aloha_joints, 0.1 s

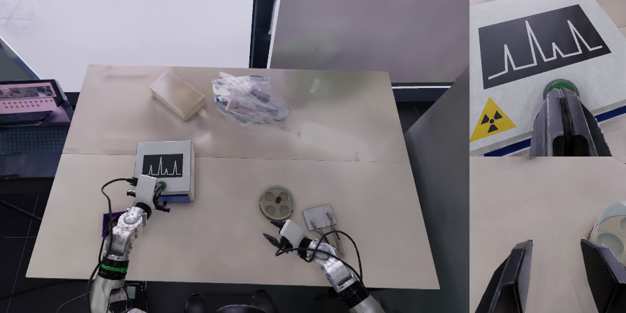R joints -14 -60 26 -18 48 17 27, 287 -90 60, 49 76 -43, 84 -55 -1, 38. L joints -33 64 -5 -2 -64 51 0, 397 241 109, 81 -18 -55, -22 -98 0, 0. Camera 78 15 985, 43 0 -90, 2 -100 0
[-0.578, 1.109, -0.094, -0.034, -1.121, 0.899, 0.000, 0.00, -0.239, -1.050, 0.449, -0.310, 0.837, 0.301, 0.466, 0.47]

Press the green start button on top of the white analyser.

[-0.566, 1.156, -0.036, -0.087, -1.198, 0.972, 0.023, 0.21, -0.239, -1.050, 0.449, -0.310, 0.837, 0.301, 0.466, 0.46]
